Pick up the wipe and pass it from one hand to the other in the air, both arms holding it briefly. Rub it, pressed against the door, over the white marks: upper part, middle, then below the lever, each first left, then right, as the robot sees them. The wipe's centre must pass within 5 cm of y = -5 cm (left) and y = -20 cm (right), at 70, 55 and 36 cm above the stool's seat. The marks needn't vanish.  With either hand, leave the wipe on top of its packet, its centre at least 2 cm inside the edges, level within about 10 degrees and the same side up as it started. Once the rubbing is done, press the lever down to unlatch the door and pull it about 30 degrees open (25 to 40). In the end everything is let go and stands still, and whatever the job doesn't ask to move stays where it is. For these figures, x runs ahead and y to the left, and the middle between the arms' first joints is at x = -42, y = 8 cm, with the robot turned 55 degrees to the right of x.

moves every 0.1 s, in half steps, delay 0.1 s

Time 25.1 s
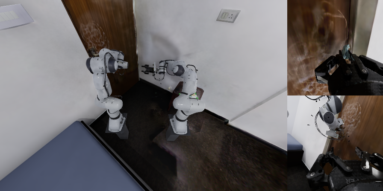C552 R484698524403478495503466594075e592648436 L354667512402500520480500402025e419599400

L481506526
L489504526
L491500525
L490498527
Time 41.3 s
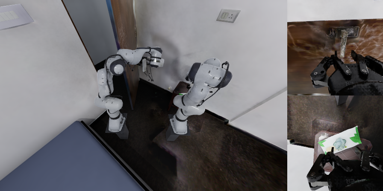C552 R640727440500600500408500538074e590592358 L464640490405501531499400500053e439606404

L512500496
hold
hold
hold
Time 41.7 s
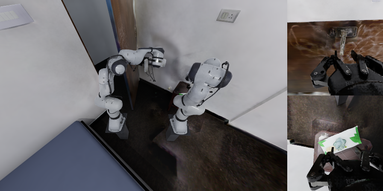C552 R640727440500600500408500538074e590592358 L465640489405501531499400500053e441607406

hold
hold
hold
hold
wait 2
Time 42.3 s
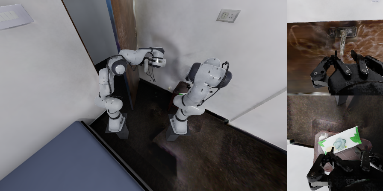C552 R640727440500600500408500538074e590592358 L465640489405500530500400500053e441608406

hold
hold
hold
hold
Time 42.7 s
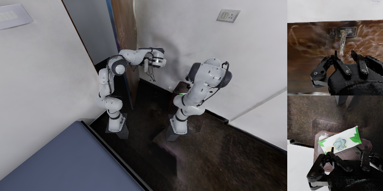C552 R640727440500600500408500538074e590592358 L465640489405500530500400500053e441608406

hold
hold
hold
hold
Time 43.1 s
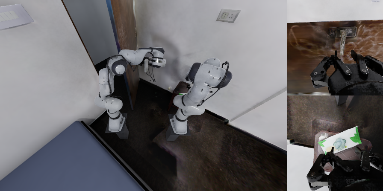C552 R640727440500600500408500538074e590592358 L465640489405500530500400500053e441608406

done
